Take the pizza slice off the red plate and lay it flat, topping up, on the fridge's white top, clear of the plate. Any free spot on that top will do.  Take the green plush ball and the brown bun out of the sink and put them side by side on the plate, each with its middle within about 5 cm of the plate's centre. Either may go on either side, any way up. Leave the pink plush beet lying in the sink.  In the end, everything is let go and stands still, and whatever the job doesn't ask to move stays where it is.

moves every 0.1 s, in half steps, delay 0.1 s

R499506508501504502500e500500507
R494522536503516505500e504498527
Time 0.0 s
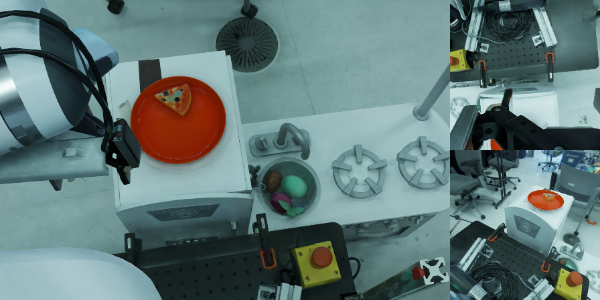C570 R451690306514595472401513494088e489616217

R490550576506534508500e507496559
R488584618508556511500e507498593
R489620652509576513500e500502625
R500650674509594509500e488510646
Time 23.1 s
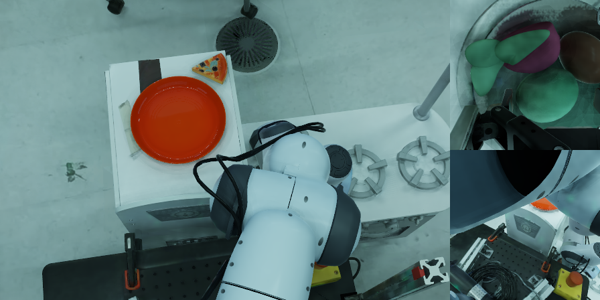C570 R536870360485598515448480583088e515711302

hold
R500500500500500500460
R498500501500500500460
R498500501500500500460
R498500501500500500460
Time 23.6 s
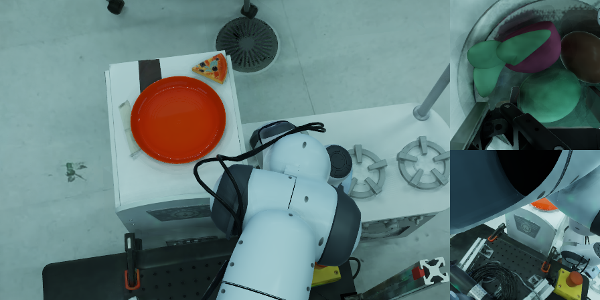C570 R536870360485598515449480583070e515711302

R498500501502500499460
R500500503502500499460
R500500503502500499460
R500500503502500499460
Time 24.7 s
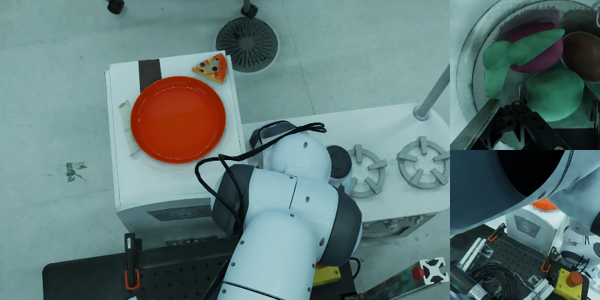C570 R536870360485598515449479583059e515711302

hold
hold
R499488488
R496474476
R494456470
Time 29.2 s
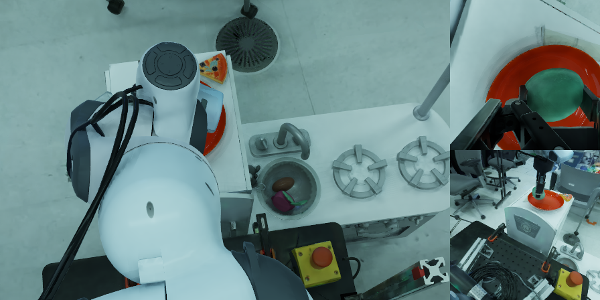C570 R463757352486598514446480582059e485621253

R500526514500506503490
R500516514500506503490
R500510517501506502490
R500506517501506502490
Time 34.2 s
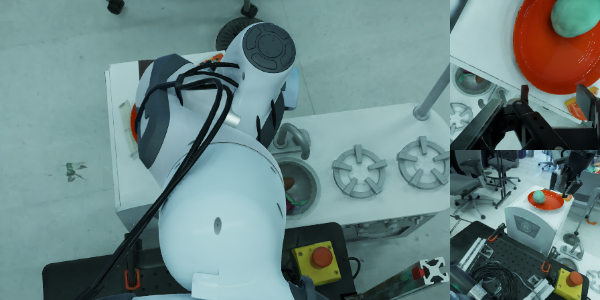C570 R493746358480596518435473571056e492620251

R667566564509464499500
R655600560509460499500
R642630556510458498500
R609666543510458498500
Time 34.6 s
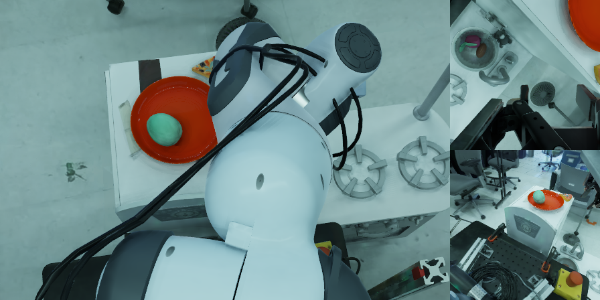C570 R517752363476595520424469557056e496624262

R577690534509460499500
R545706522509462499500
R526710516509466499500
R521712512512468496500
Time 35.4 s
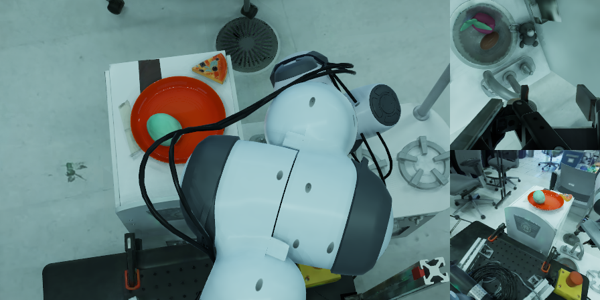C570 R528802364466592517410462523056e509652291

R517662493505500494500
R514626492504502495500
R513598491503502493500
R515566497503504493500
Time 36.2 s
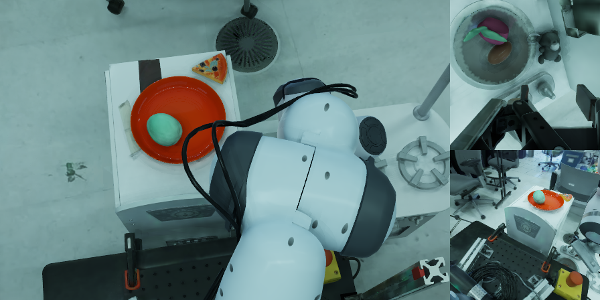C570 R528825362465592518410462521056e516670298

R513528494503504493500
R511526492501502494500
R508520494
R506510498
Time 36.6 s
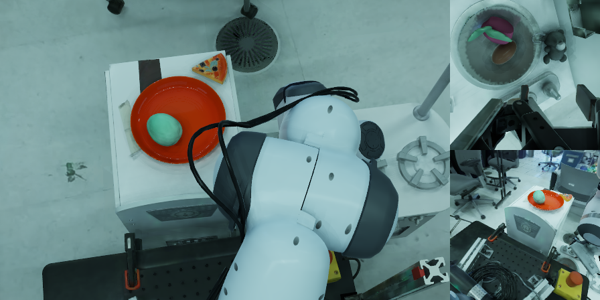C570 R529829360467593519409464522056e517671298

R502502503
R501496504
R500496503
hold
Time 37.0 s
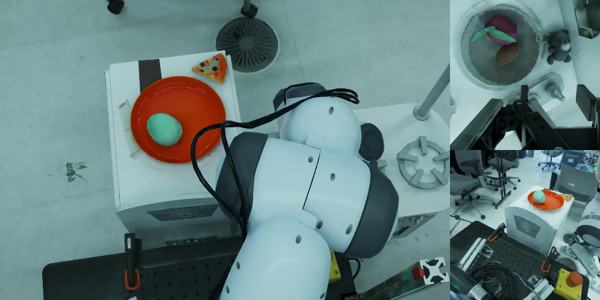C570 R530829361468593519409464522056e517672298

hold
R498498497
R498498497
R498498497
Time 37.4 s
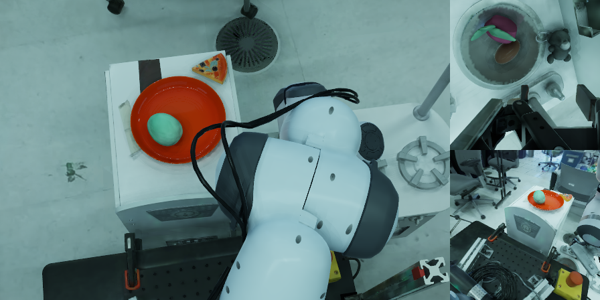C570 R530829361468593519409464522056e517672298

R498498497
R498498497
R498498497
R498498497
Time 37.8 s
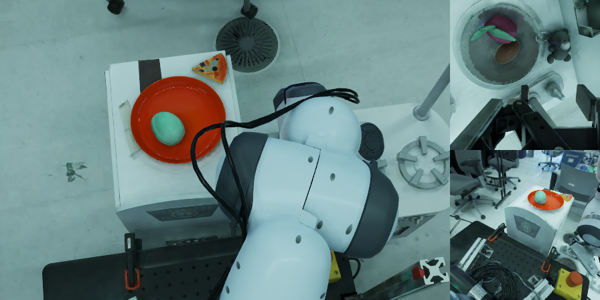C570 R530829361468593519409464522056e517673298

R498498497
R498498497
R498498497
R498498497
R501514502500502500508
R506530508499504498508
R509558509500506497505
R512584511501508494500
R514606512503510493500
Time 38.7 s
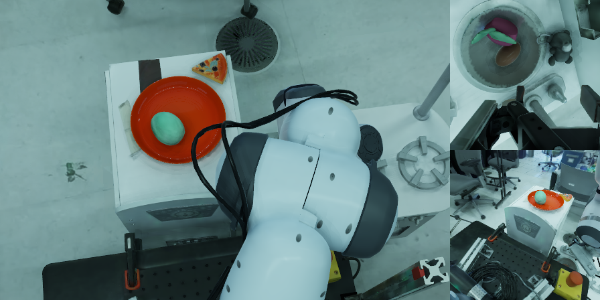C570 R529832360468593519409464523064e517675299

R516618513503510493500
R519616516504510495500
R522610521505510494500
R523602526505512494500
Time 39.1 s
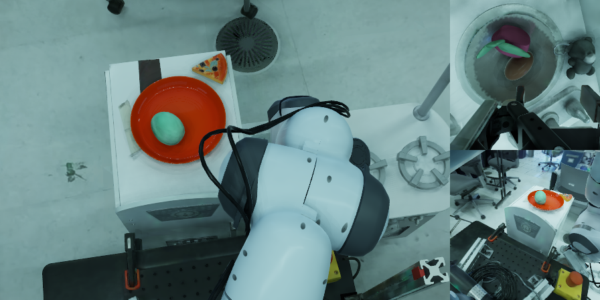C570 R530847359472594520410468528064e518687301

R522598528505512494500
R517590527507510495500
R514584524507510495500
R512576524505508497500
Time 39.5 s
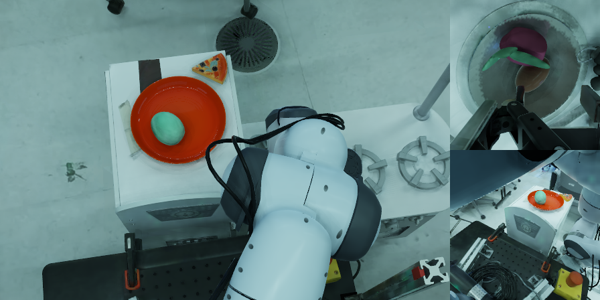C570 R530857360475594521410469531064e519698302

R511568522505506497500
R509562520505504497500
R507560520503504498500
R504556517
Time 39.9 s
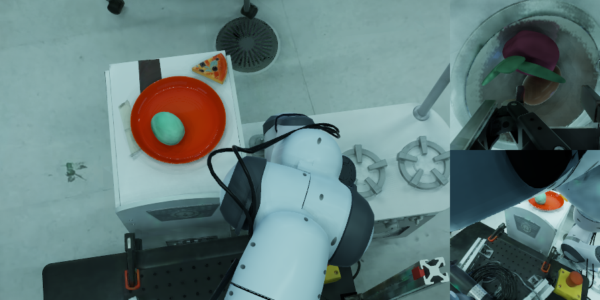C570 R530866360476594522410470532064e518707301

R504554512
R504542512
R506530513
R508520514
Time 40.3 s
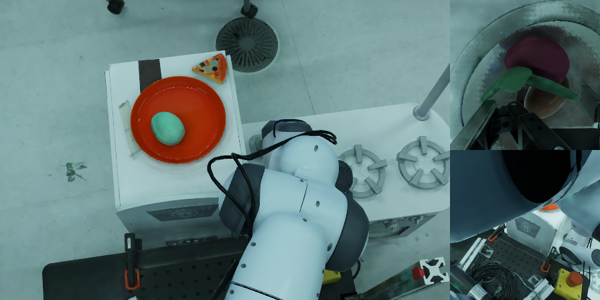C570 R530870360476594523410469532064e518711301

R508514514
R506514513
R505514511
R506514508
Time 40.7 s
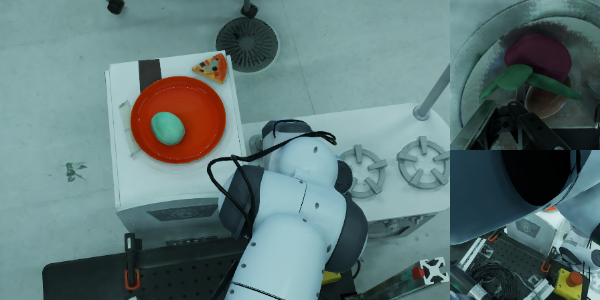C570 R530871361476594523410469532064e518713300

R503512505
R502508503
hold
hold
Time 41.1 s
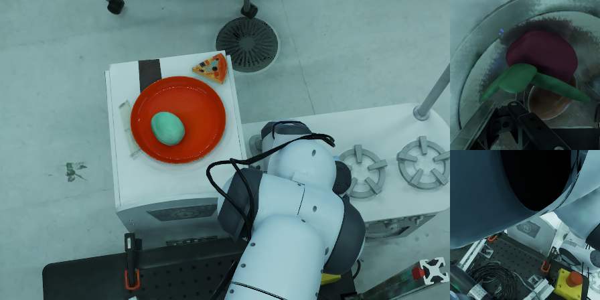C570 R530873362477594524411470533064e517715300

hold
R500496497
R500496497
R499496496
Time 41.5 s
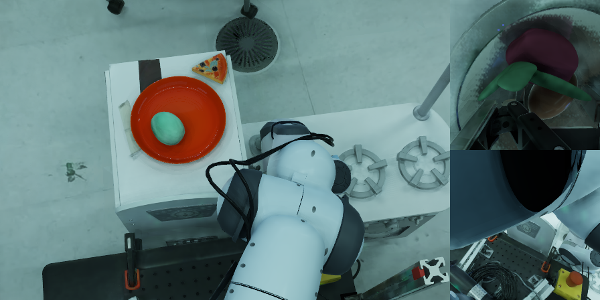C570 R530873362477594524410470533064e517715300

R499496496
R499496496
R499496496
R499496496
R499496496
R499496496
R499496496
R499496496
R500496497
R500496497
R500496500
R500496500
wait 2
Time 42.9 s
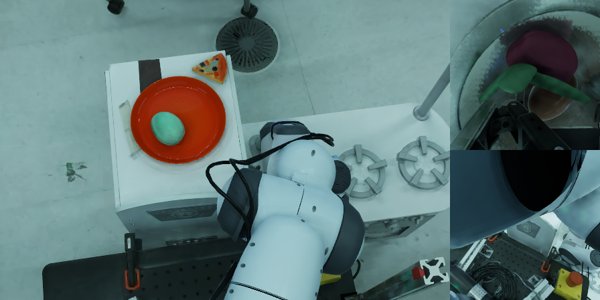C570 R530873362477594523410470533064e517715300

hold
hold
hold
hold
R500500500501500502460
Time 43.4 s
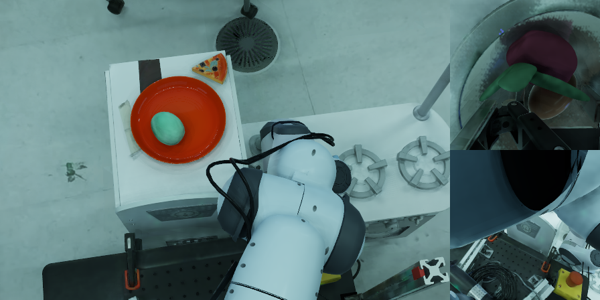C570 R530873362477595523410470533064e517715300

R500500500501500502460
R500500500501500502460
R498500501503500500460
R496502501501498502460
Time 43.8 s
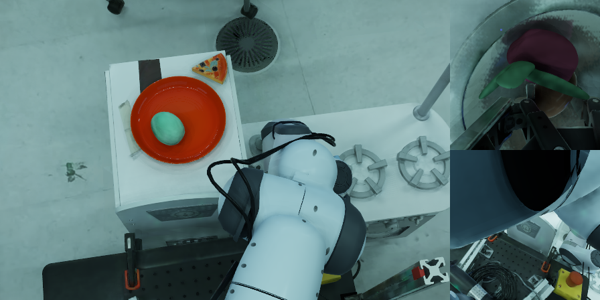C570 R531872362477594524411470533042e518714300

R496502501500498500460
R496502501500498500460
R496502501500498500460
R496502501
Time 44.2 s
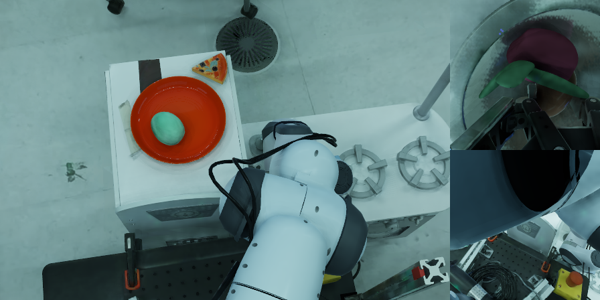C570 R531872362477594524411470533040e518714300

R496502501
R496502501
R496502501
R496502501
R496502501
R496502501
R496502501
R496502501
R497502500
R497502500
R497502500
R497488492
R498472484
R500454483
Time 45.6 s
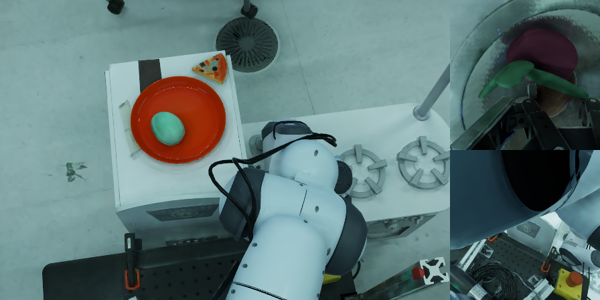C570 R530872361477594524410470532040e518714300

R508438484
R517422486
R518412485502502499490
R512398482501500502490
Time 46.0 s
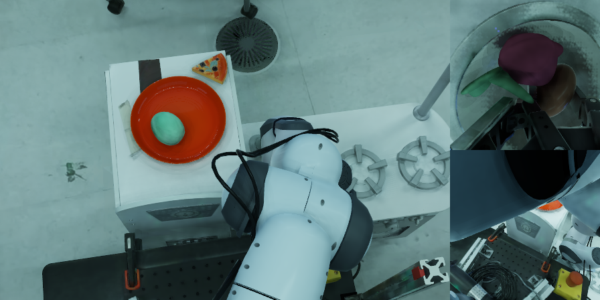C570 R529867360475594523410469530040e519707301

R504390478500496503490
R497380478501494504490
R489374478499492506490
R486362480499492508490
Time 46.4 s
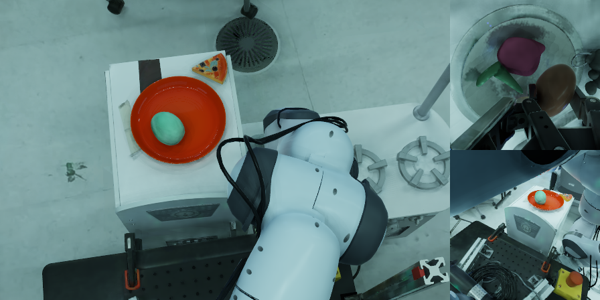C570 R528854359474594522409469527040e521694301

R485354482498490511490
R492340481497492507490
R499332481496496505490
R506316481496502501490
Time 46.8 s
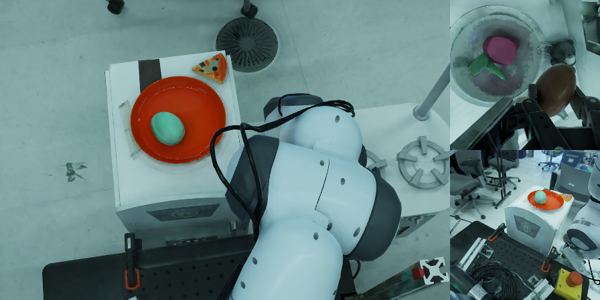C570 R525836359469593521409465521040e520677298

R509306481496506501490
R511296485496510498490
R512292489496510498490
R513292491496512498490
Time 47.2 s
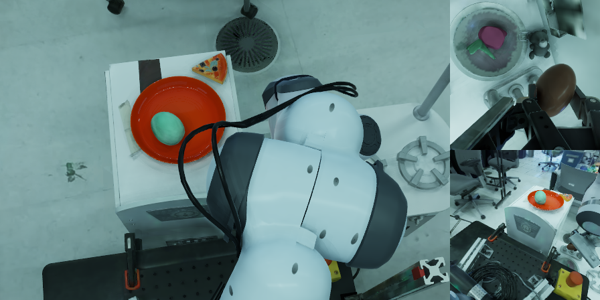C570 R525811359469593520408465520040e514656291

R513294494497512500490
R512296496499512498490
R513298498499512498490
R501300502499514498490
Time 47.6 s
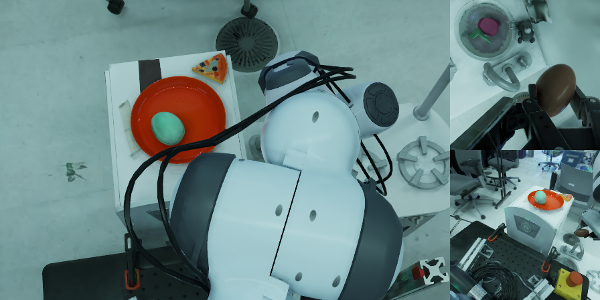C570 R527783361471594521408467522040e507638279

R486302505500514500490
R444324507500514500490
R411344509502514499490
R372390509500514497490
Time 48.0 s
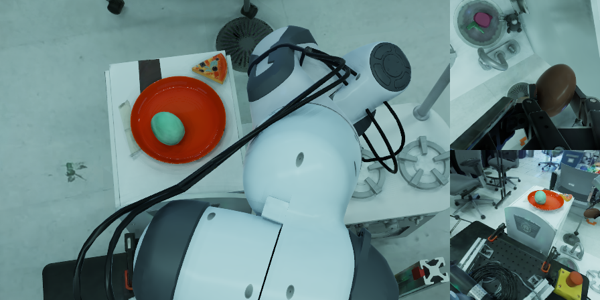C570 R522757363473594522409468525040e501626264

R350426510500514497490
R344458507500514497490
R346476510502514496490
R368492514504514495490
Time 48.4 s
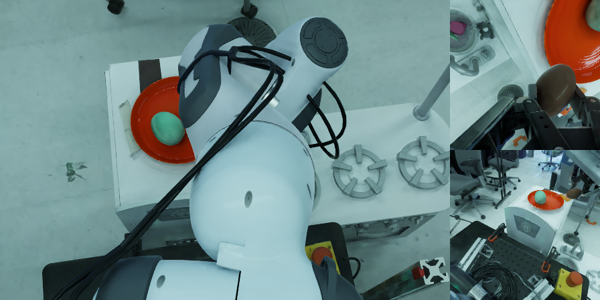C570 R497747364473594521409468528040e494621255

R389500519504514495490
R433524520505512497490
R466544521505512497490
R496562522505510497490
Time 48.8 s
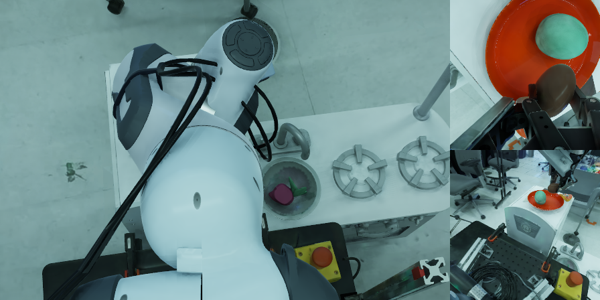C570 R478749363475595521409470529040e490621255

R507570524504512499490
R510558525506510501490
R510544525506508501490
R511528526506506501490
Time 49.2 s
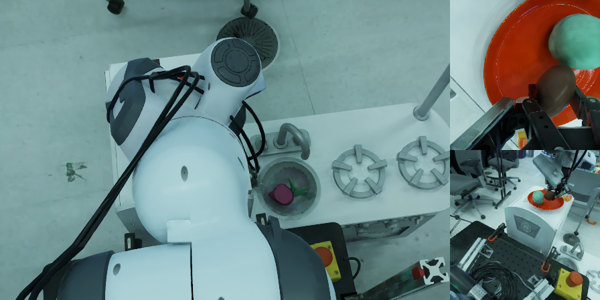C570 R477760362477595520409471531040e488624261

R511516526508506501490
R511506529508506501490
R512500528508506501490
R512500528506506501490
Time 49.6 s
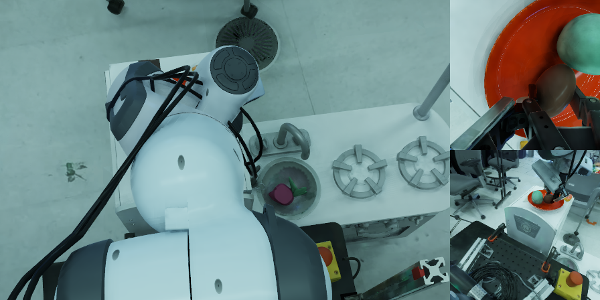C570 R476762362477595521409471531040e487625263

R514500527506506501490
R514500527506506501490
R514500527506506501490
R513500525506504501490
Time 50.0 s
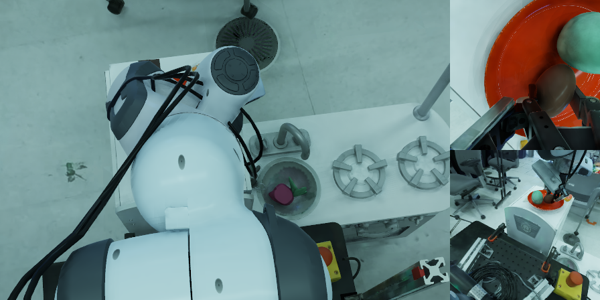C570 R477762362477595522410471532040e487625263

R508500521
R504500517
R500500510
R499500506
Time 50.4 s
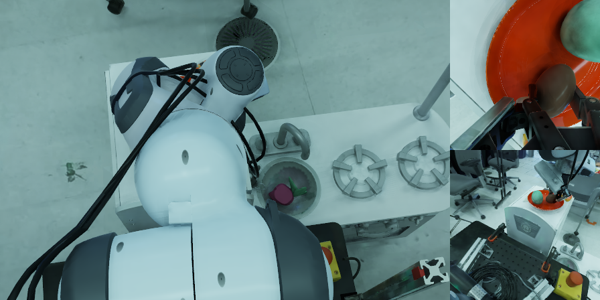C570 R478762365477594524410470532039e488626265

hold
hold
hold
hold
R499500498500500500514
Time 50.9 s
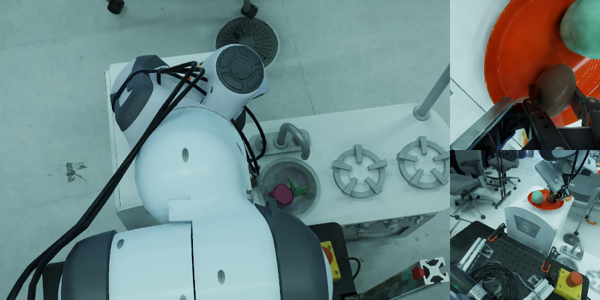C570 R478762365477594524410470532039e488626265

R499500498500500500514
R499500498500500500514
R499498498500500500508
hold
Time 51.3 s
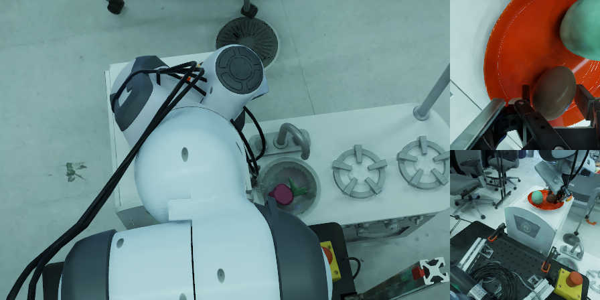C570 R478763365477594524410470532053e488626265

R500496500
R500496500
R500496500
R500496500
R499496498
R499496498
R503482490
R507466483
R509438474496500498534
R509414464491500494534
R504386453485502489531
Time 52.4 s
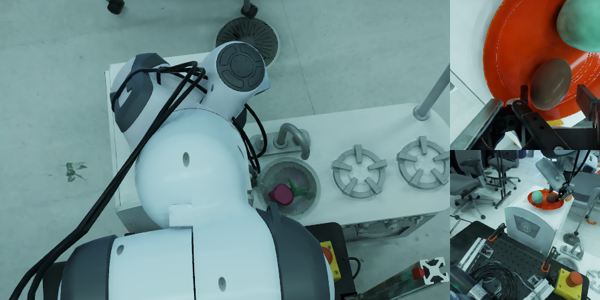C570 R479759366478594525410470532061e488624262

R495368445480502485522
R493374444478504486514
R494386450480504485505
R502416462482504488500
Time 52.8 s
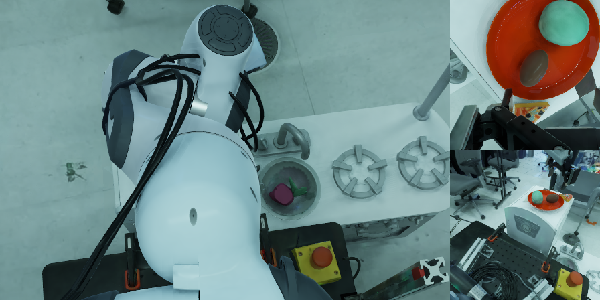C570 R477739363484597518408478532087e490619250

R506444474485506489500
R511472480487506492500
R513492484490504492500
R512500486491504494500
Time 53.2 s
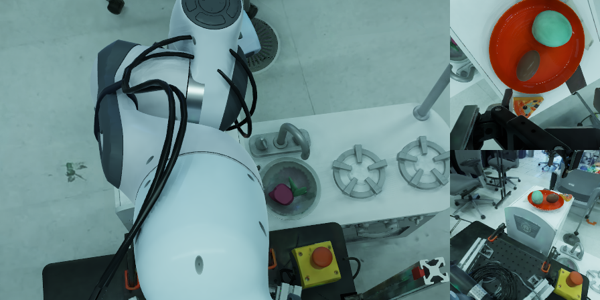C570 R477731361485598516408481533087e491618244

R511502485491504494500
R511502485493504493500
R510502486493504493500
R508500490494504495500
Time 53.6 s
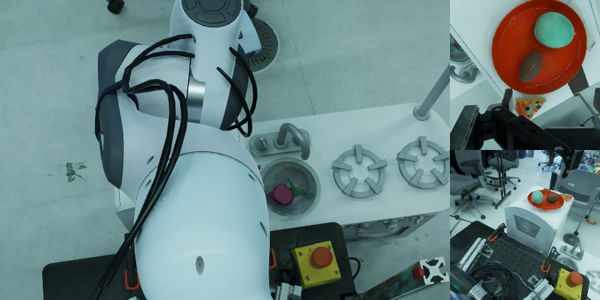C570 R477732360487598514408483534087e491618244

R505498494
R503498498
hold
hold
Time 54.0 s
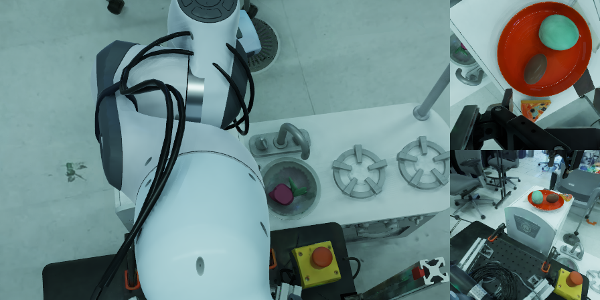C570 R478731360489599512408485536087e491618244

hold
hold
hold
hold
